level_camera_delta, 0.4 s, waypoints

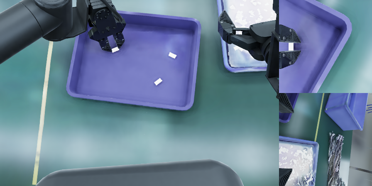R 203 638 338, -12 58 81, 99 -1 16, 108. L -118 829 336, 2 100 -3, 93 -1 37, 19. Camera 853, -5 97 23, 100 5 0

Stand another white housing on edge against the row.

L431432513549513503481
